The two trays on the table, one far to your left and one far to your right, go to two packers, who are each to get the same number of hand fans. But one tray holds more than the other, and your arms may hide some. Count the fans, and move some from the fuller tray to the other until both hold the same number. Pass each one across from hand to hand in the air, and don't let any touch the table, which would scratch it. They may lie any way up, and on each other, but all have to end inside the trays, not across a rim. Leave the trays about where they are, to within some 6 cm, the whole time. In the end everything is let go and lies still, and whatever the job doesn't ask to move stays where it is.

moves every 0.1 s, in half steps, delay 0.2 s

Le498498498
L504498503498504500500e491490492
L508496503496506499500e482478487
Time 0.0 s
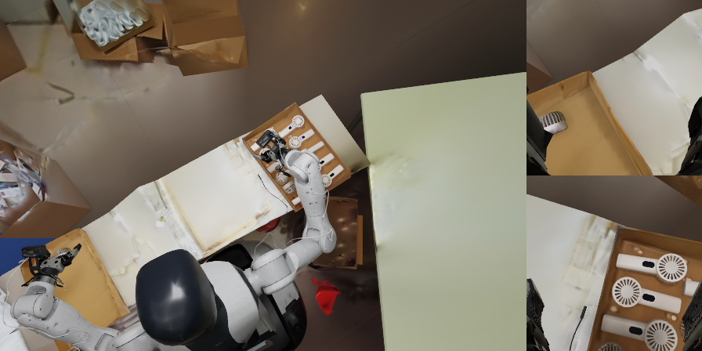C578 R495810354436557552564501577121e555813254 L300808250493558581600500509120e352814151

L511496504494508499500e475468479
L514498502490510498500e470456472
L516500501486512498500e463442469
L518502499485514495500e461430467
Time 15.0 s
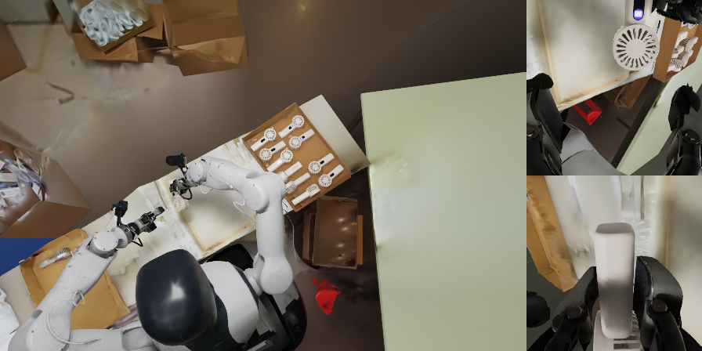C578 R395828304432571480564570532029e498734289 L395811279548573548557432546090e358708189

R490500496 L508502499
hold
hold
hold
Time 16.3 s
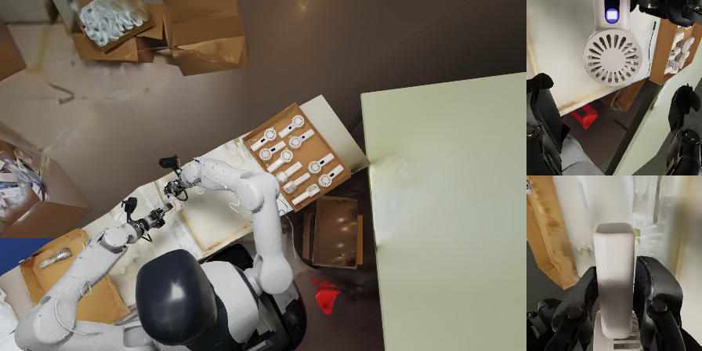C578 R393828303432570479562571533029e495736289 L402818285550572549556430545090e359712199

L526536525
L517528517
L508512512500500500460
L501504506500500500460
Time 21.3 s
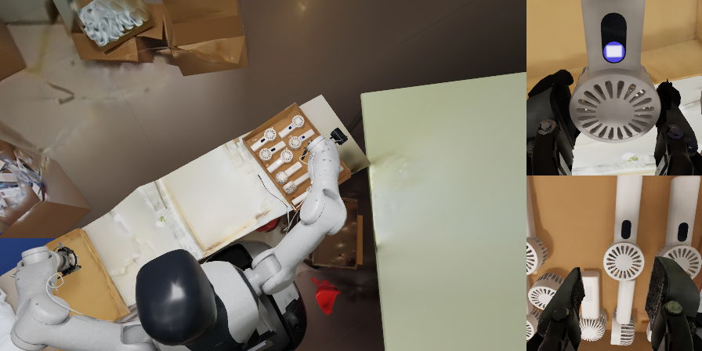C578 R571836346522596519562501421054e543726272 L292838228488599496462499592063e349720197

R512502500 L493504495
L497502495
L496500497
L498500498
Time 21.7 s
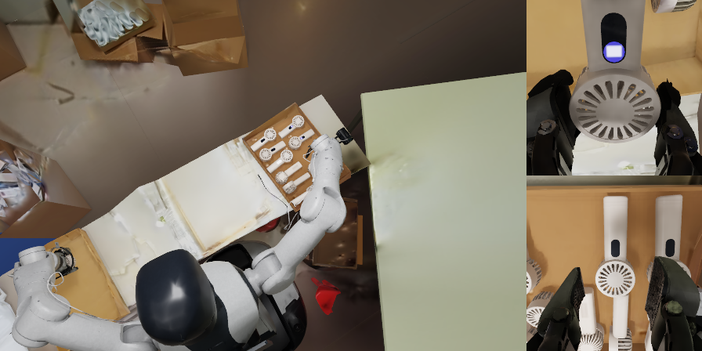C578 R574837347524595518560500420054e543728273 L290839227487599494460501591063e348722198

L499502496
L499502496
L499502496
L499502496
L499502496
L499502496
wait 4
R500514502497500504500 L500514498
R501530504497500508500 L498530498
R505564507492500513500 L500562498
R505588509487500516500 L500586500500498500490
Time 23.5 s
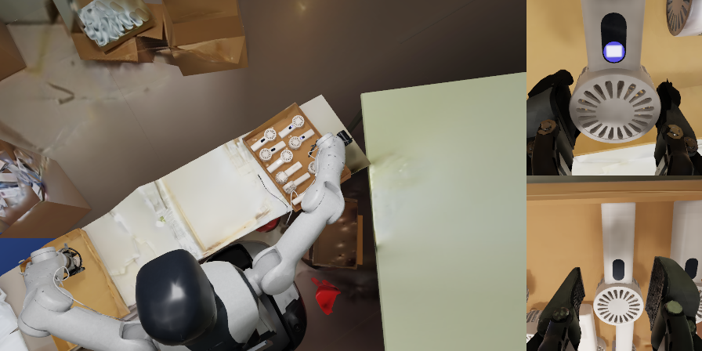C578 R575857349513599510559500419054e546744281 L289858225487599493459501591063e343733202

R505536505 L500534502
R504526503 L502526502
R501514504500498500460 L501512504502500498514
R500504502500498500460 L501504504502500498511
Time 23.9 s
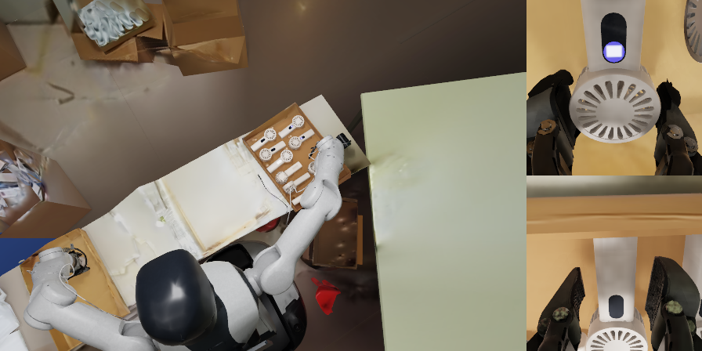C578 R577865349513599509559500419054e546752284 L289866225487599492459502591063e341740204

R500500502500500500460 L501500504502500500509
R500500502500500500466 L503500505
R500500502500500500466 L503500505
R498500502502500500466 L503502505
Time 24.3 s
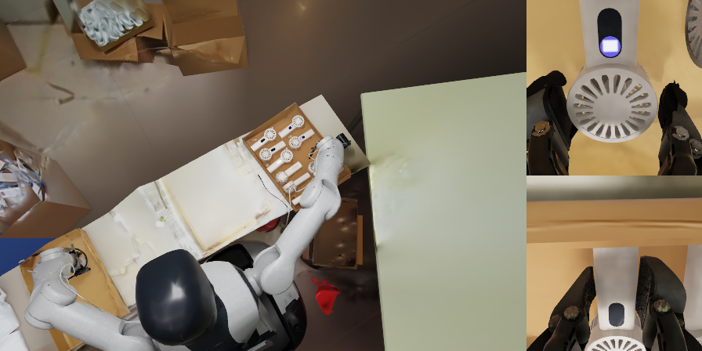C578 R577866349513599509559500419035e546753284 L288866225487599493459501591073e341741204

L503502505
L503500505
L503500505
L503500505
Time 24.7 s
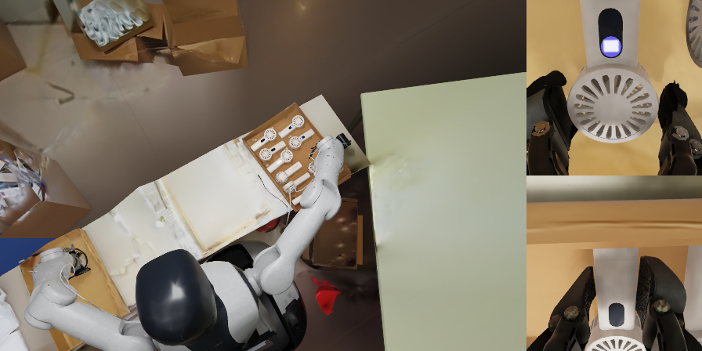C578 R577866349513599510559500419035e546753284 L288866225487599493459501591073e341741204

L503500505
L503500505
L503500505
L503500505
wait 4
R500484500 L500494500
R500470500 L502486500
R502434502 L502466500
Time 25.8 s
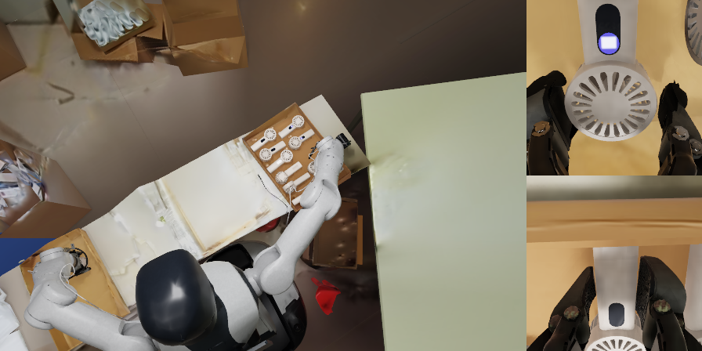C578 R576865349513599510559501419035e547751283 L289866225487599494458501591073e341739204

R501406504 L502452498
R493374505502496500490 L502430500
R484360501 L504416501
R452378496503490505490 L509406506500502500500
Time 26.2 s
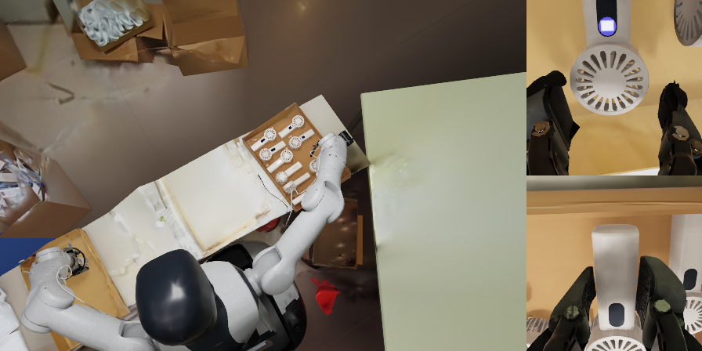C578 R576849348512599509560500420035e546741279 L290857226488599493459501591073e343733202

R423404487505482509490 L515406507502504498500
R389446473504476515490 L536420516509512497500
R371472469503472517490 L550434525513518498500
R360490465503470519490 L575452535515526495500
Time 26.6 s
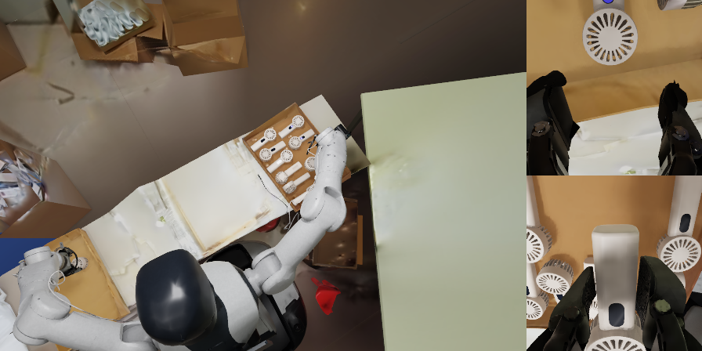C578 R561831346505599512568506427035e544727272 L294840228488599496462499593073e348721197

R356492467503470519490 L585464539517530493500
R356492467503470519490 L594474543519530493500
R358494467505468517490 L594476543519530493500
R358494467505468517490 L594478543517532493500
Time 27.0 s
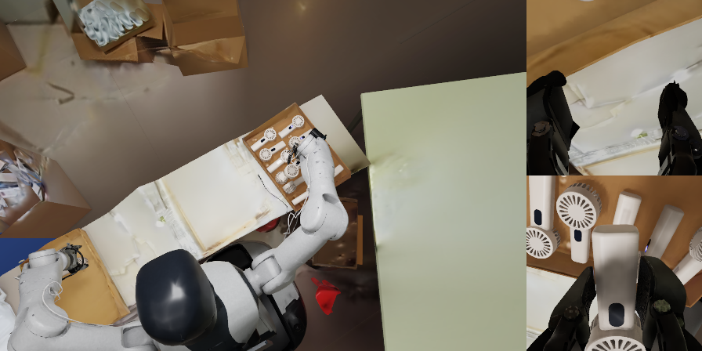C578 R533830339489599513580516442035e543720266 L310832236493599511481488597073e354712191

R356494465503468519490 L594478543519532493500
R358494465503468519490 L596478545519532493500
R358498465503470517490 L596478543519532493500
R358500463503470517490 L596478543519532493500
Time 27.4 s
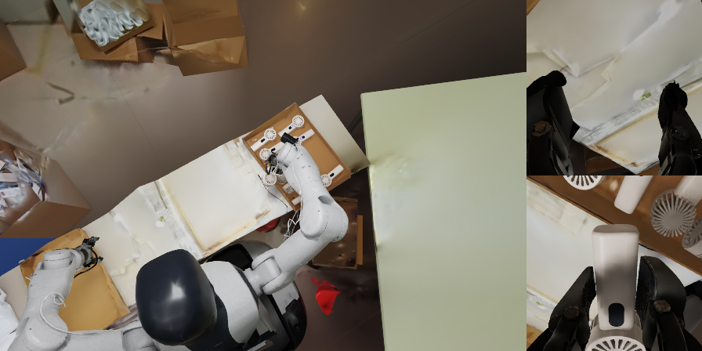C578 R504829332473596512588529462035e541719265 L328828246501597525502475597073e358707186

R357500461503468519490 L594480541517532493500
R359500461503468519490 L594480543517532493500
R359502461503470519490 L594480543520532491500
R359502461501470518490 L596478543520532491500
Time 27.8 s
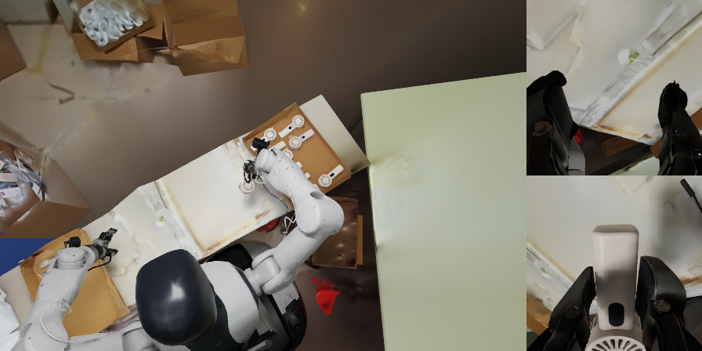C578 R475829325459591507589541482035e538720270 L347824255512592536522462590073e359705183

R359502459501468516490 L594478541517530493500
R358502463503468517490 L594480543519532493500
R358502463503468517490 L594482541519532493500
R360504463503470517490 L594482541517532493500
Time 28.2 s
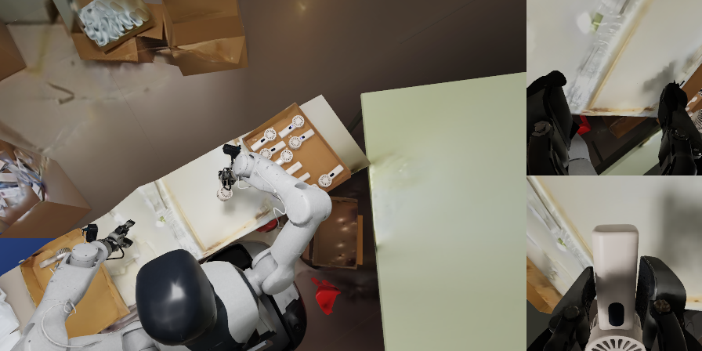C578 R446828317447585499585553501035e528724278 L366819265526585545539448576073e359705183

R360502463503470517490 L594482541517532493500
R359504461503470517490 L588482540517530495505
R359502461503468517490 L581484538517528495505
R374504464502472514490 L562486531513522496500
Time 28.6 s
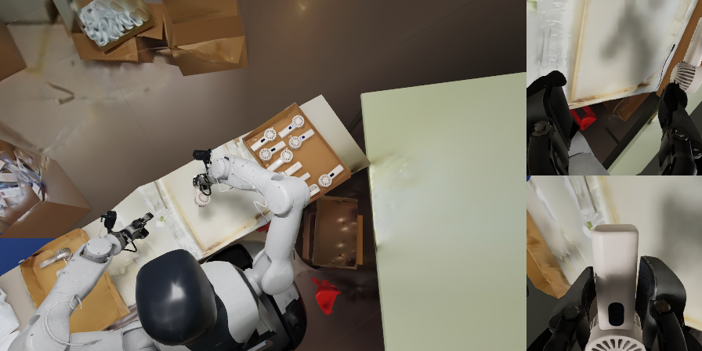C578 R418828310438577489575563520035e513729286 L385815273540578548551437559074e359706187

R389504471502476514490 L547492524509516497500
R424504481502484511490 L533494518506512499500
R451502487501490504490 L526496513506510499500
R477502494 L511498508504506499500
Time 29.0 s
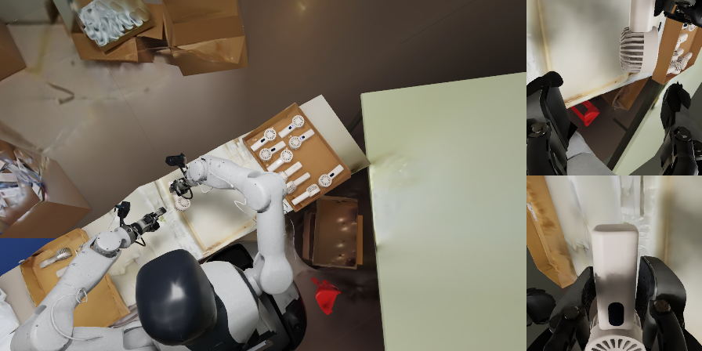C578 R396828304433571479564570532035e499734289 L396813279548573548556432547077e359708192

R489500496
hold
hold
hold
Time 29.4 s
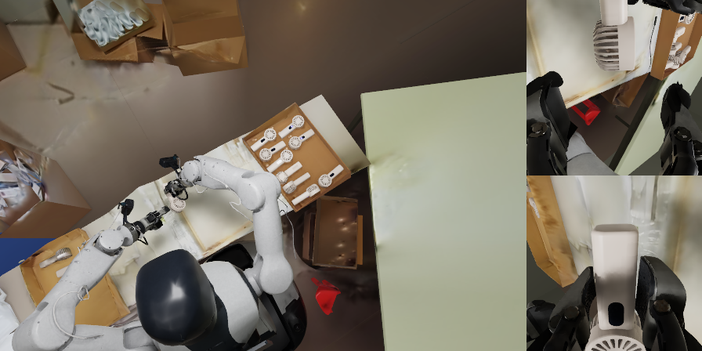C578 R393828303433571478563570534035e496736290 L398812280550572548557431544077e359709194

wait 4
L507510507
L516522515
L533544530
L546560540
L544560536
L537552531
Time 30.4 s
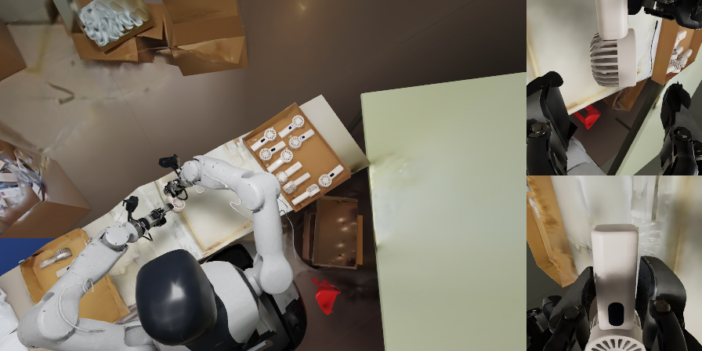C578 R393828303433571478563570534035e496736290 L403820285550572549557431544077e360712202

L526536525
L521526518
L510512510500498498460
L506504503500498498460
